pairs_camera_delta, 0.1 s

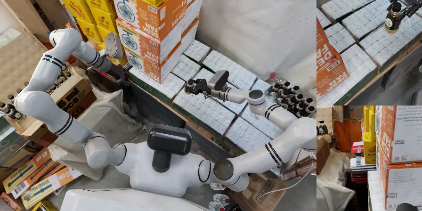R 163 -101 955, -63 -26 73, 64 -71 30, 41. L -137 -118 858, 45 25 86, 21 90 -38, 44. Camera 1073, 0 -39 -92

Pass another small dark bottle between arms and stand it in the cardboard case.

R: position x=-32 y=+7 z=-12 rotation rx=+0.0 ry=-2.9 rz=-7.0 grip=-41 | L: position x=+34 y=-1 z=+1 rotation rx=-0.6 ry=+3.3 rz=+7.8 grip=+1
